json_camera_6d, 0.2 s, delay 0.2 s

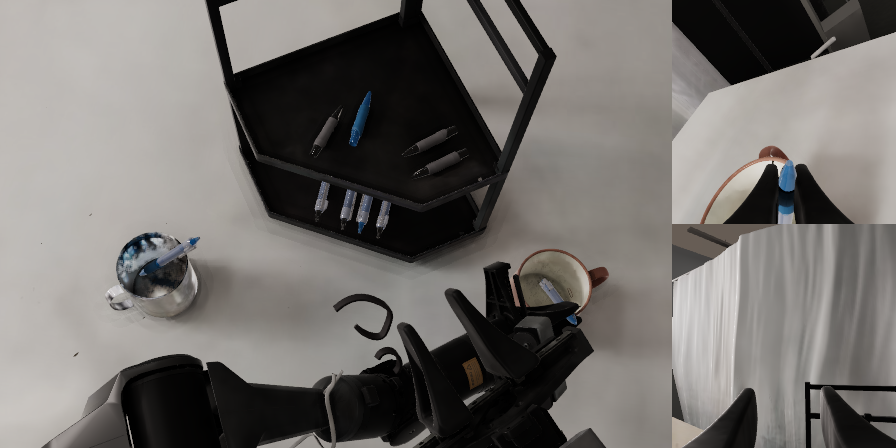R 68 67 583, -54 -84 -10, 82 -55 18, 36. L 240 97 904, 85 -33 42, 26 94 21, 11. Camera 980, 0 -38 -92
{"right": {"position": [0.068, 0.067, 0.583], "rotation": [0.211, -0.014, -0.977, 0.817, -0.547, 0.184], "gripper": 0.036}, "left": {"position": [0.240, 0.097, 0.904], "rotation": [0.464, 0.073, -0.883, 0.260, 0.942, 0.214], "gripper": 0.011}}

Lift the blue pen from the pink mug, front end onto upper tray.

{"right": {"position": [0.059, 0.088, 0.562], "rotation": [0.263, -0.048, -0.964, 0.721, -0.654, 0.229], "gripper": 0.036}, "left": {"position": [0.238, 0.097, 0.862], "rotation": [0.470, 0.074, -0.879, 0.256, 0.942, 0.216], "gripper": 0.000}}
